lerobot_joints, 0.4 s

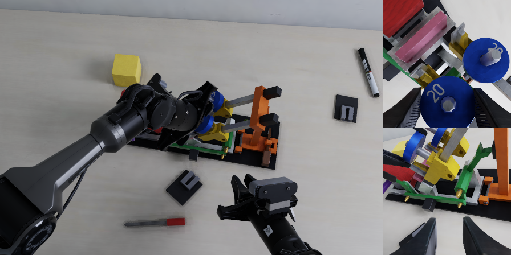R joints 55 80 -17 41 -35 -2, 252 -92 132, 77 43 -46, 31 -90 -32, 24. L joints -34 107 -82 -14 42 -75, 370 7 154, 32 -39 -86, 67 -56 50, 50. Camera -1 -14 951, 40 4 -91, 10 -99 0
{"right_j1.pos": 55.2, "right_j2.pos": 79.9, "right_j3.pos": -16.7, "right_j4.pos": 41.0, "right_j5.pos": -34.7, "right_j6.pos": -1.7, "right_grip.pos": 24, "left_j1.pos": -34.5, "left_j2.pos": 107.5, "left_j3.pos": -82.4, "left_j4.pos": -14.4, "left_j5.pos": 41.8, "left_j6.pos": -74.7, "left_grip.pos": 50}

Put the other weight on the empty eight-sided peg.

{"right_j1.pos": 55.2, "right_j2.pos": 79.9, "right_j3.pos": -16.7, "right_j4.pos": 41.0, "right_j5.pos": -34.7, "right_j6.pos": -1.7, "right_grip.pos": 25, "left_j1.pos": -35.7, "left_j2.pos": 108.8, "left_j3.pos": -82.2, "left_j4.pos": -14.0, "left_j5.pos": 40.1, "left_j6.pos": -75.7, "left_grip.pos": 8}
